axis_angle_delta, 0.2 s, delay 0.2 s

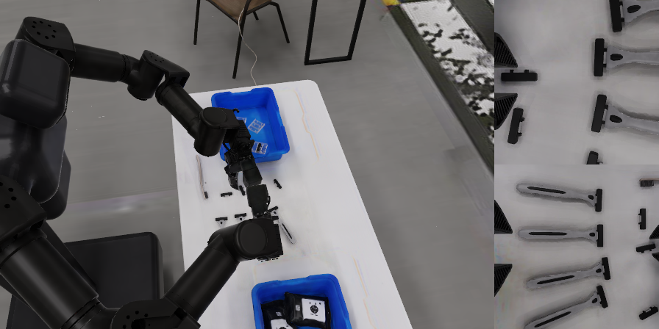R 479 -138 122, 0 38 -92, 100 1 1, 29. L 469 116 42, 0 0 -100, -98 -20 0, 24. Camera 377 -625 1163, 9 59 -81, 99 -16 0

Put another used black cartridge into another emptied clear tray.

right position: 0.0 0.0 0.0; rotation: -0.51 0.35 -0.78 0.1; gripper: 3.0
left position: 0.5 -0.3 -1.4; rotation: -0.30 0.04 0.95 0.5; gripper: 2.5
